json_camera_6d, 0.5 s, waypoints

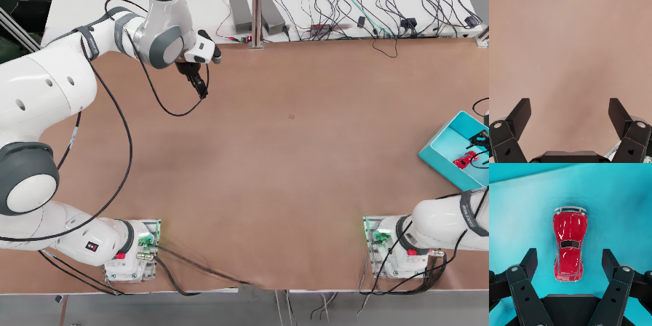R 950 -31 1014, 5 37 93, 53 78 -34, 75. L -170 -262 881, 2 34 94, 53 79 -30, 87. Camera 1030, -3 -34 -94
{"right": {"position": [0.950, -0.031, 1.014], "rotation": [0.849, -0.506, 0.153, 0.526, 0.781, -0.338], "gripper": 0.075}, "left": {"position": [-0.170, -0.262, 0.881], "rotation": [0.845, -0.509, 0.164, 0.534, 0.789, -0.303], "gripper": 0.087}}

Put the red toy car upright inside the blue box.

{"right": {"position": [0.936, -0.061, 0.921], "rotation": [0.859, -0.488, 0.155, 0.512, 0.802, -0.307], "gripper": 0.076}, "left": {"position": [-0.170, -0.262, 0.881], "rotation": [0.845, -0.508, 0.165, 0.534, 0.790, -0.302], "gripper": 0.088}}
